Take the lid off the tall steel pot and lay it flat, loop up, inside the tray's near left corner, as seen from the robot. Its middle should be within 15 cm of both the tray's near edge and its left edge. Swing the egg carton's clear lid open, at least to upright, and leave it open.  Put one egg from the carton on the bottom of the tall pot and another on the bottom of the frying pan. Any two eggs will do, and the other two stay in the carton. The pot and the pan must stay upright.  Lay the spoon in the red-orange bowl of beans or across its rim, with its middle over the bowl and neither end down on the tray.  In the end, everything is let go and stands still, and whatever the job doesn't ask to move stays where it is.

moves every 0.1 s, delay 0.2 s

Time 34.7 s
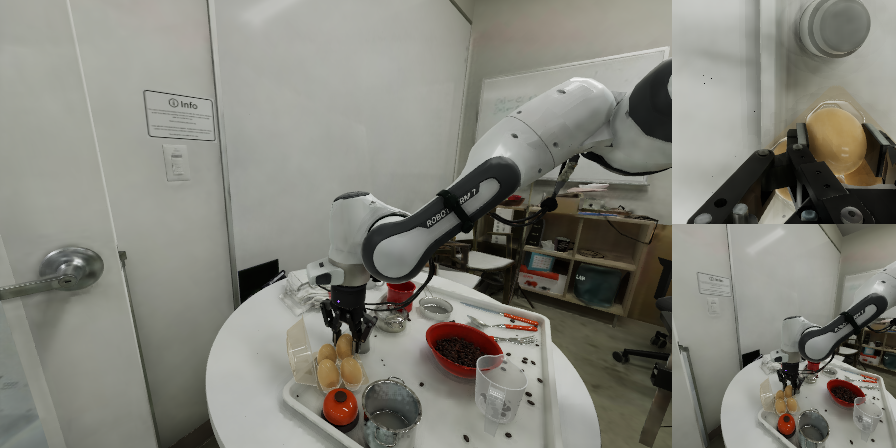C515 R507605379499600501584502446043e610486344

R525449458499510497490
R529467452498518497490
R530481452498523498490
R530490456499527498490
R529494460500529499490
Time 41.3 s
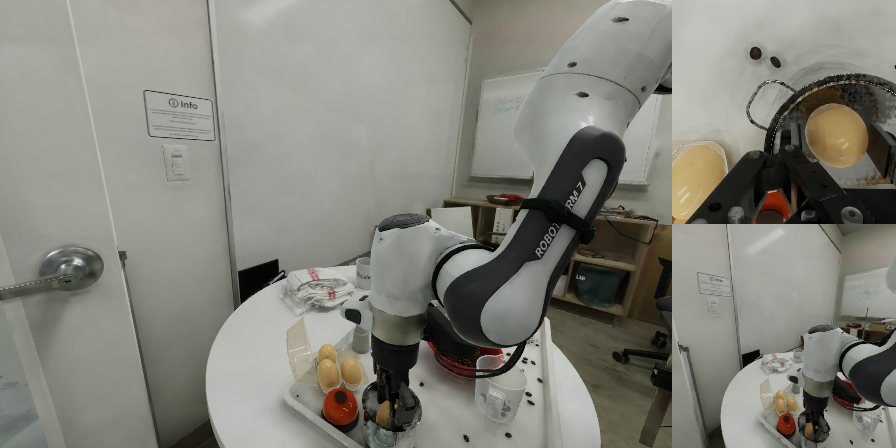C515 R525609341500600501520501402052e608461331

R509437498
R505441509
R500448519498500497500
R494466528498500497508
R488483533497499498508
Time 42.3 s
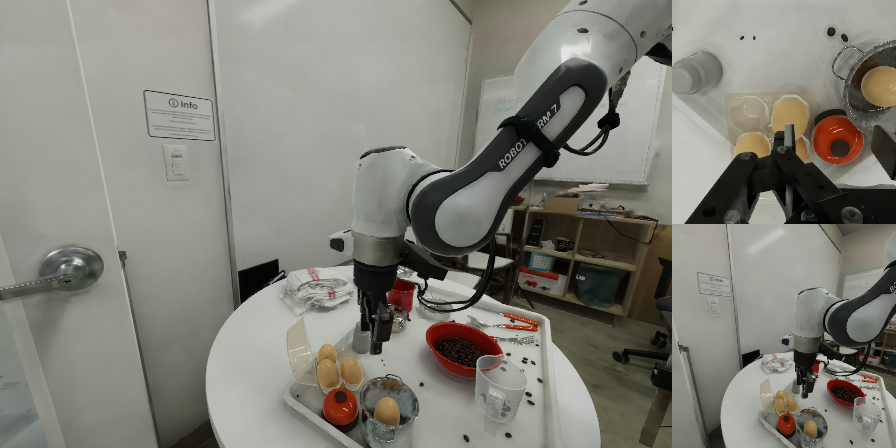C515 R517586359499600504518504402060e613454335

R488515505496498499500
R491515501496498499500
R493514499496498499500
R494513498496498499500
R495511498496498499500
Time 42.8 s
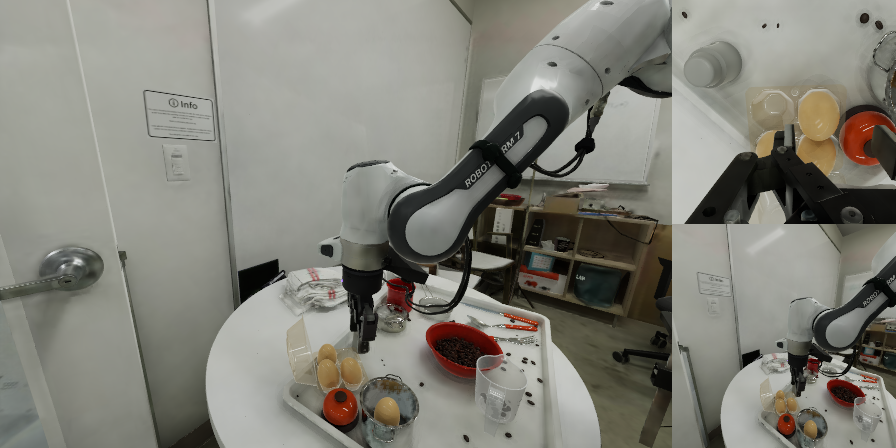C515 R513592365499600503518503402060e610463338

R496508498496498499500
R497508497497497499500
R498508497497497498500
R498509497497498498500
R498506497497498499500
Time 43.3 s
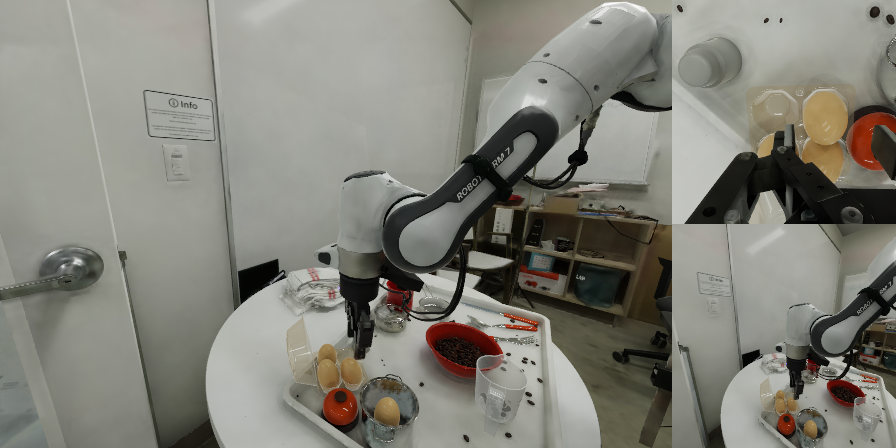C515 R512596366499600503518503402060e609467338

R498504496497498499500
R498501496497498499500
R498500496497498499500
R499499496497497499500
R499500495497497499500
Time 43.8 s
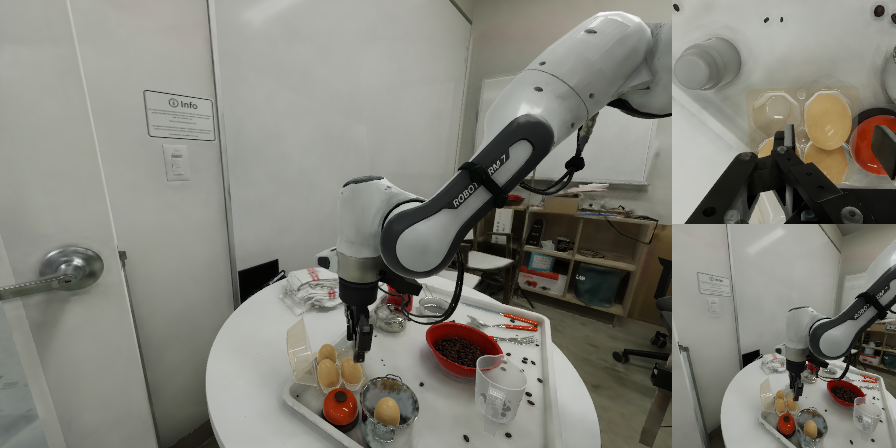C515 R511598367499600503518503402060e609470338

R500500495498498499500
R500500496
R500500497
hold
hold
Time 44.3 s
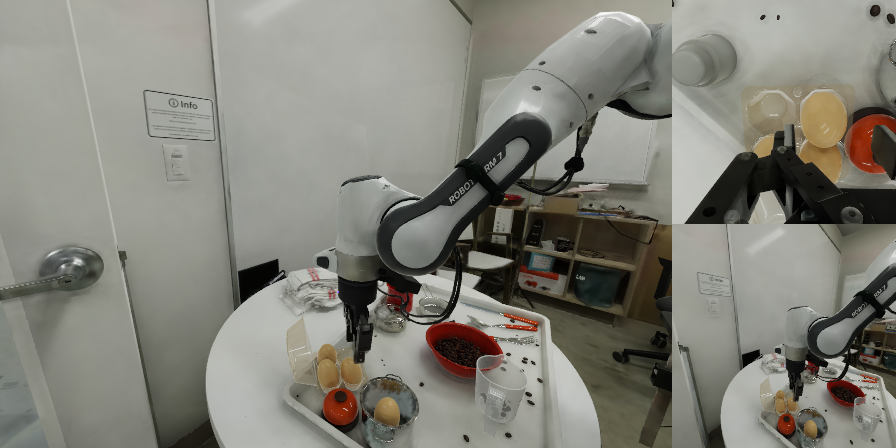C515 R511598366500600500520500402060e608470338

hold
hold
hold
hold
hold
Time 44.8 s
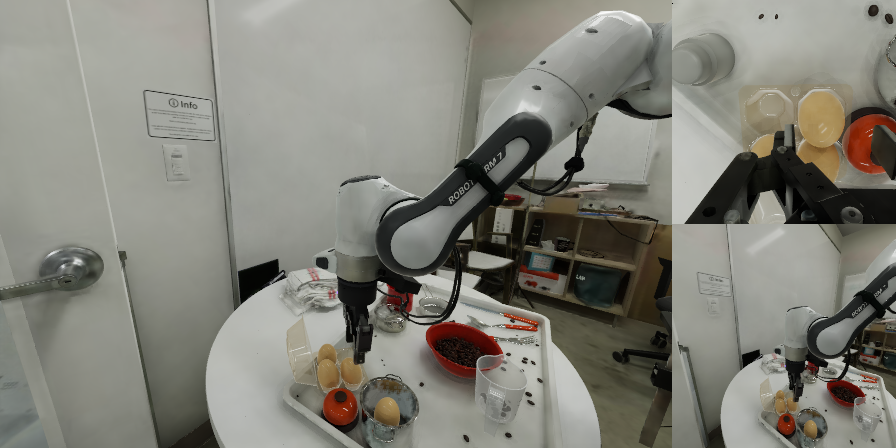C515 R511598366500600500520500402060e608471338

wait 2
R496509500
R493519500
R493527500
R495533500
R496530501
R495525502
R494516503
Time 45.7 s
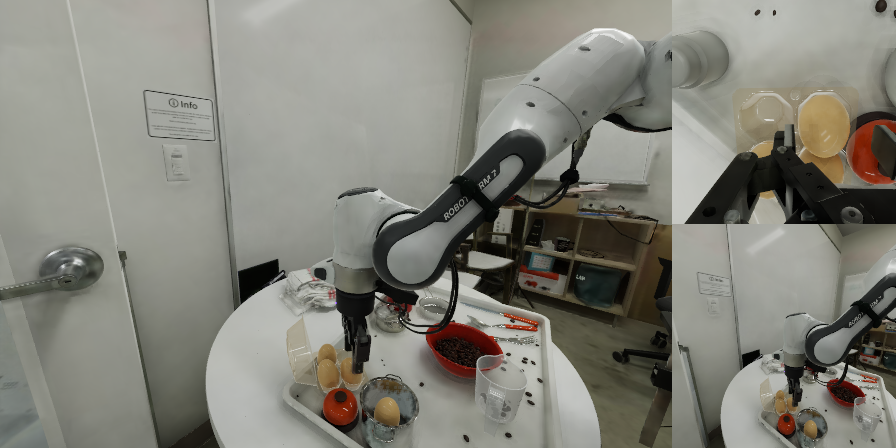C515 R511606365501600500520500402060e607476337

R494510503
R495505503
R496503502
R497502502
R497502502
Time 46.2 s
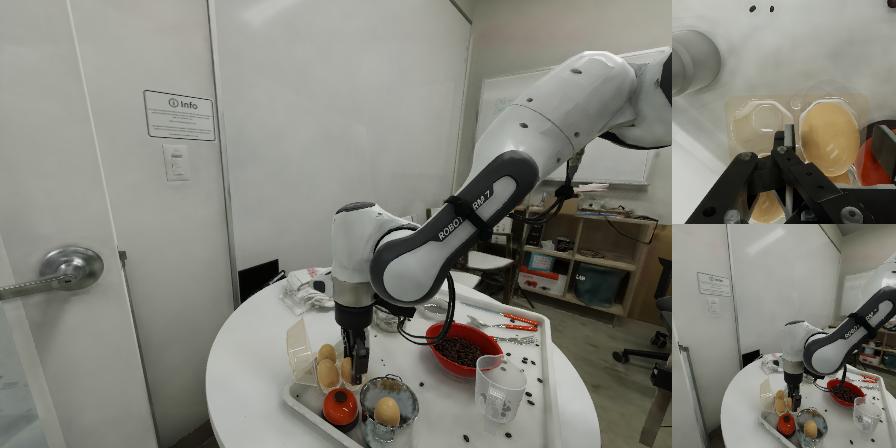C515 R510610365501600500520500402060e606481337

R497503502
R498503501
R498502501500500501460
R499502501500500501460
R498500501500500501460
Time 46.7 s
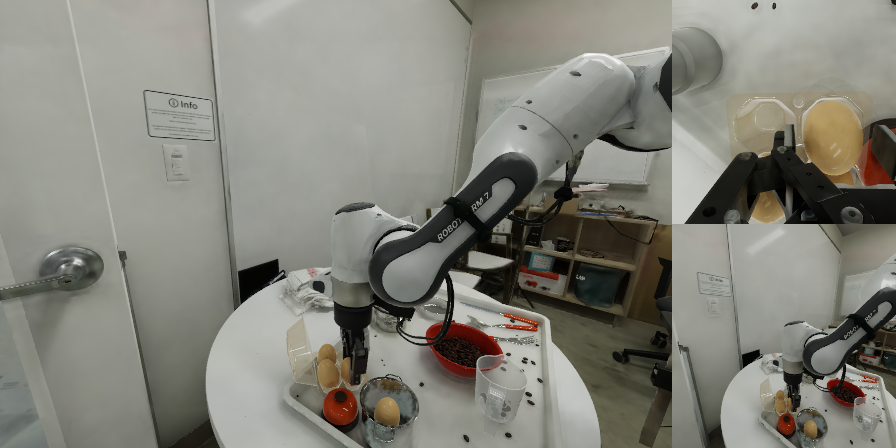C515 R510610365501600500520500402056e606481337

R499500500500500501460
R499500500500500501460
R499500500500500501460
R499500500500500500460
hold
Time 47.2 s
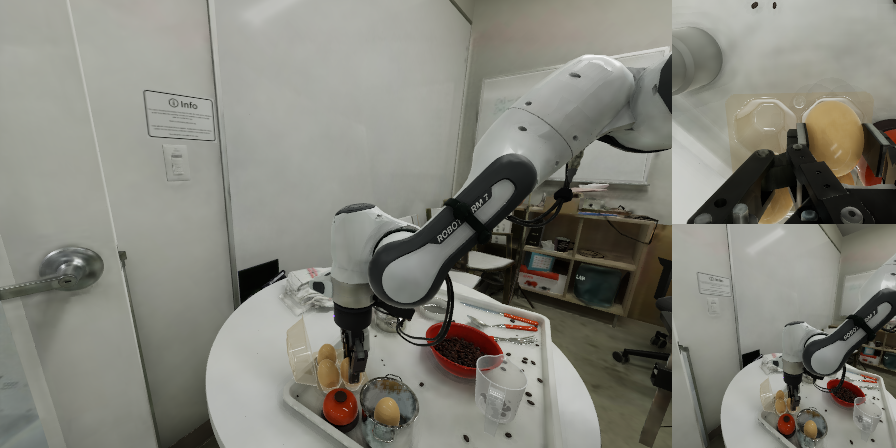C515 R510610365501600500520500402043e606481337

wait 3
R500494500
R501487500
R502470499
R504454499
R510438503
R519428506
R534439514498501497490
R546453520498501496490
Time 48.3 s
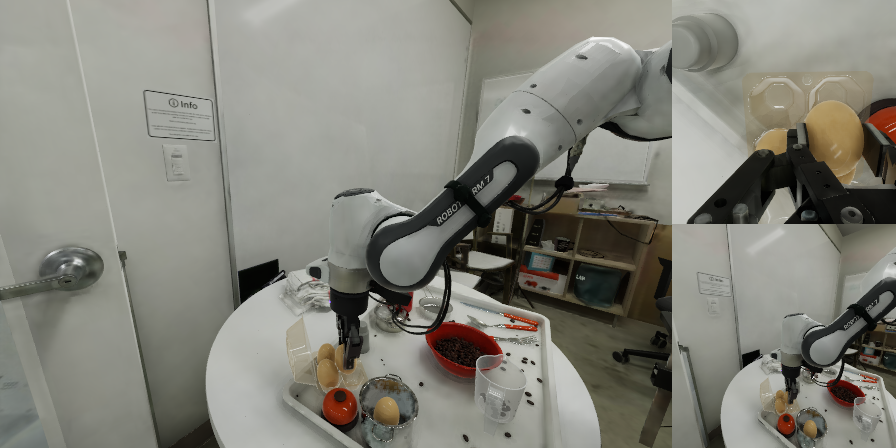C515 R506599368497600502520503402043e607475338

R554467523497502495490
R557480524497503495490
R556487523497504496490
R553491523497505497490
R543492514498504497490
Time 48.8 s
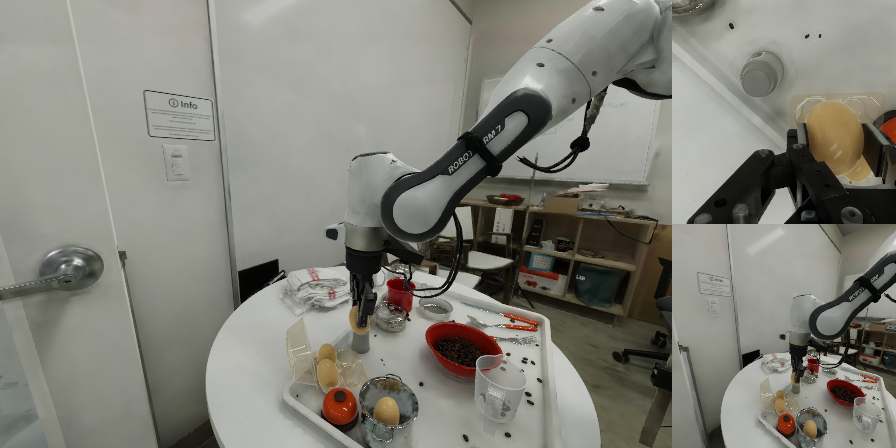C515 R516588379498600502517502401043e613463342

R542492515498504498490
R543492516498505498490
R546492520499506498490
R541491517499505498490
R542491518499505498490
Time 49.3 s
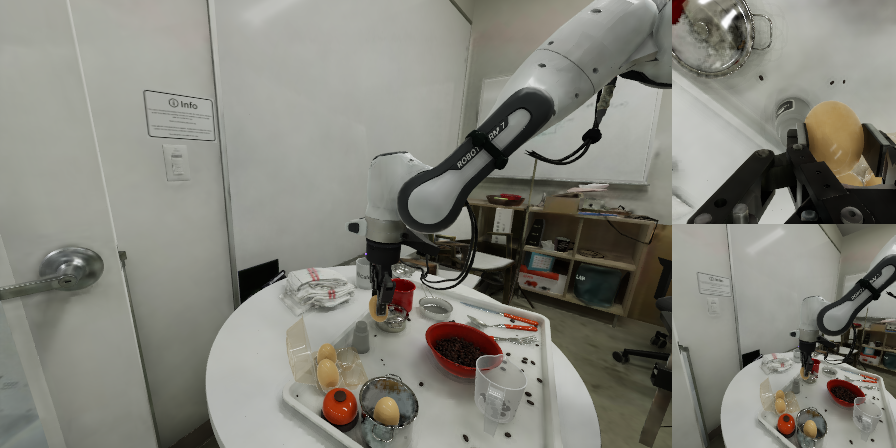C515 R528588391498600501509501400043e619458347

R543491518498505498490
R545492520498505498490
R538492513498504498490
R539492514498504498490
R539492515498504499490
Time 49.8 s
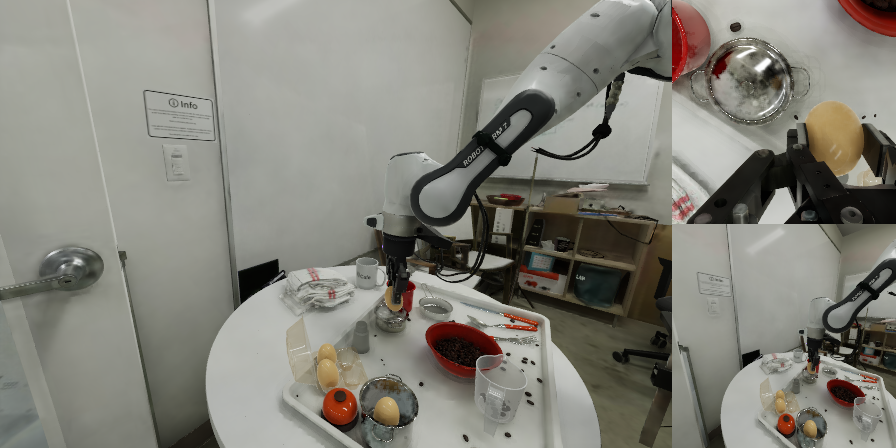C515 R538587402499600501503501400043e623456351

R543492519498505499490
R538492515498504499490
R540492516498505498490
R540492516499505498490
R542493518499505498490
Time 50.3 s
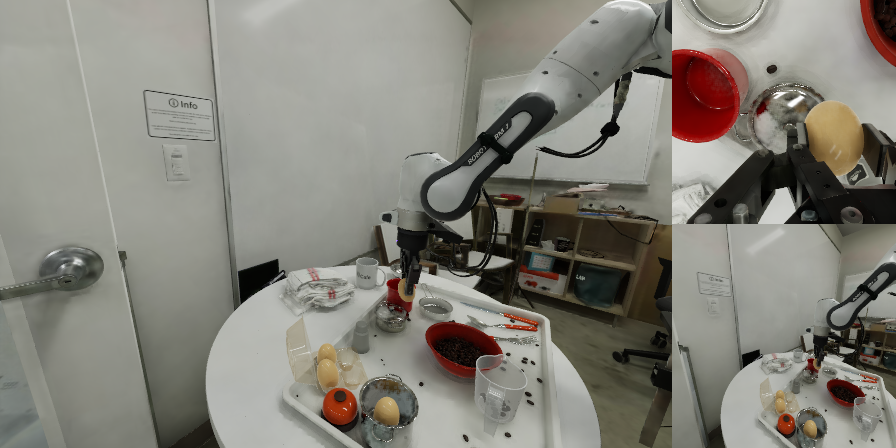C515 R549587413499600501497501400043e627454355

R536493513498504499490
R537495514498504499490
R538496516498503499490
R541498519498503499490
R534498513498502499490
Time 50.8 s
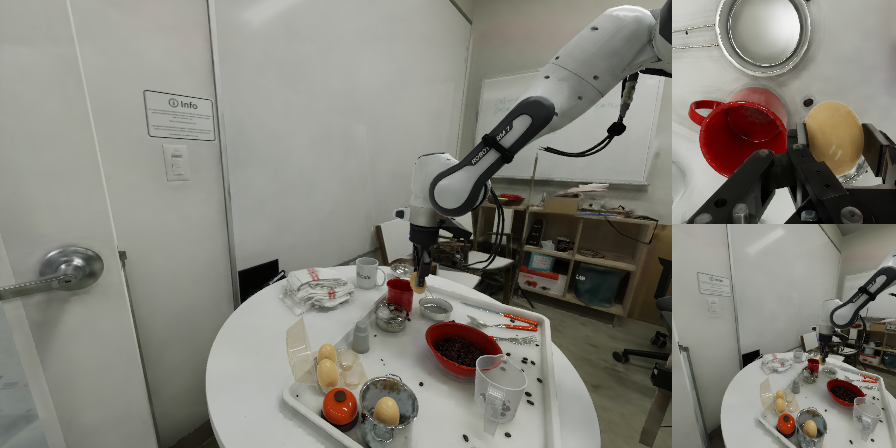C515 R560587424499600502491502400043e632454358

R534502514
R532506513
R531509514
R525510510
R519514506
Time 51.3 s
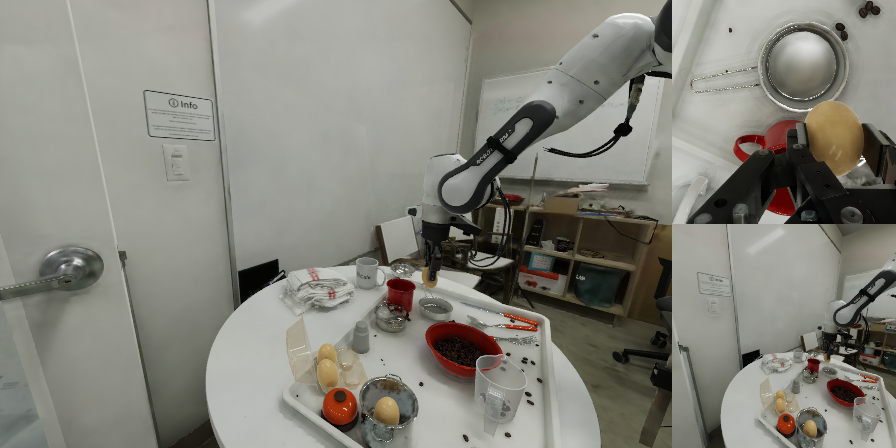C515 R572588434500600502488502401043e636454362

R513516503
R508517501
R506516501
R506514501
R505511500
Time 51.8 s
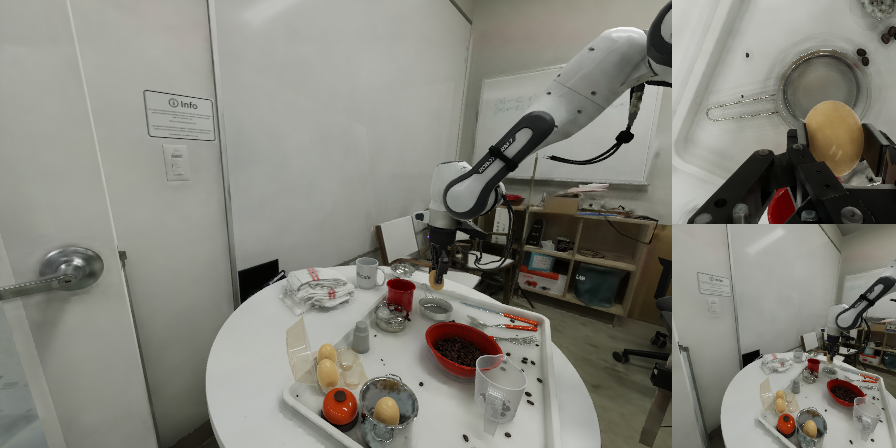C515 R577593438500600502488502401043e638457364

R505509499
R504509498
R504509498
R504509498
R504507497
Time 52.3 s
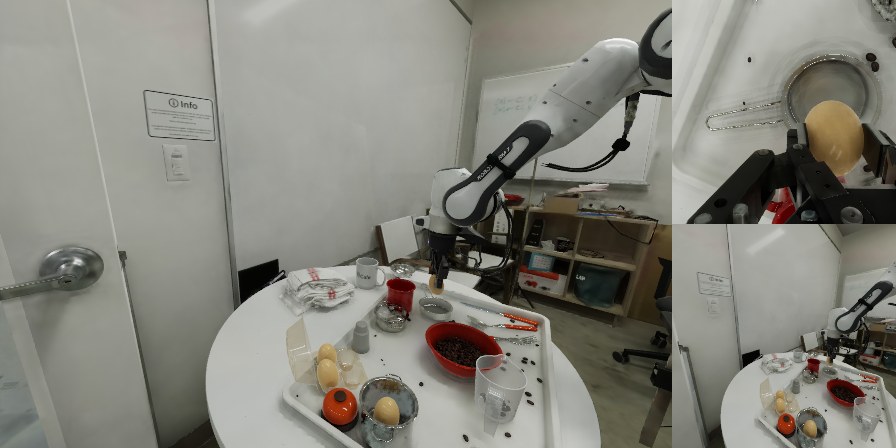C515 R578597439500600502488502401043e638460366

R503504497
R503502497
R503501497
R503500496
R503500496
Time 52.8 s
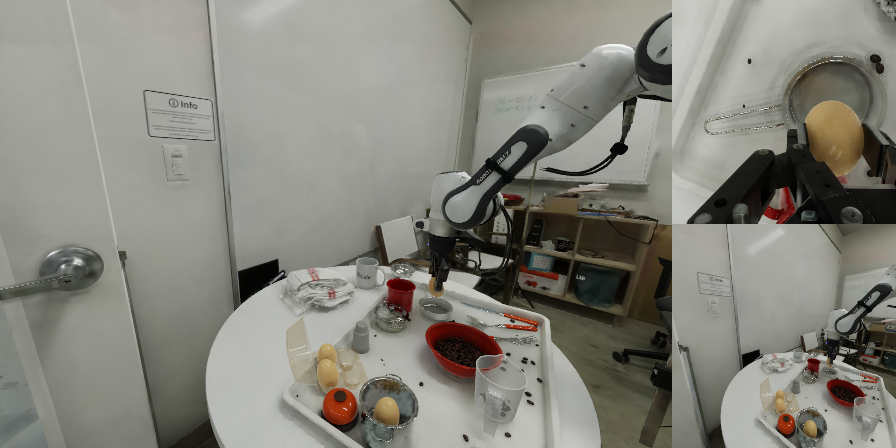C515 R578599439500600502488502401043e637462366

R503500496
R503500495
R502500495
R501500495
R501499495
R501499496
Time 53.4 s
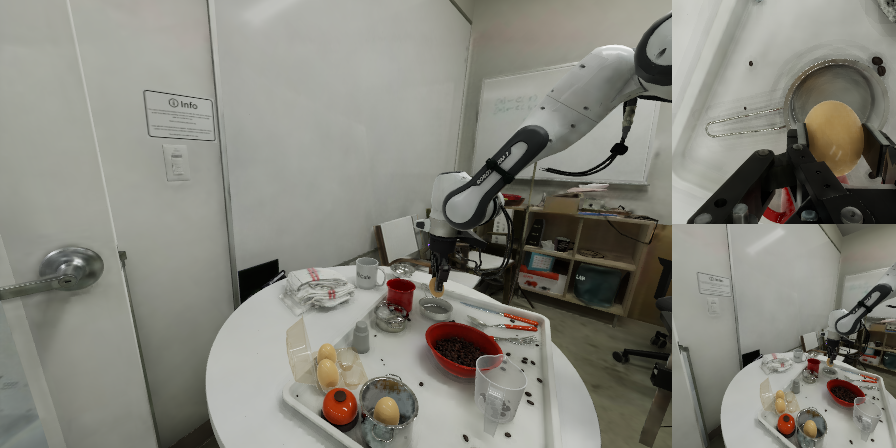C515 R579599439500600501488501401043e638462367

R501499497
R501498498
R501498499
R501498499
R501498500
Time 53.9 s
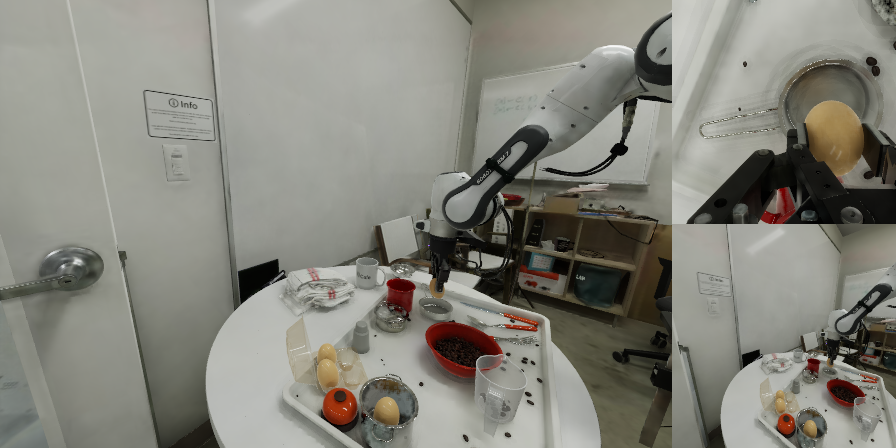C515 R579599438500600500488500401043e638462367

R501498500
R501498500
R501498500
R501498499
R501498499
R501499499
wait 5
R499507498
R497515495
R497523496
R495530498
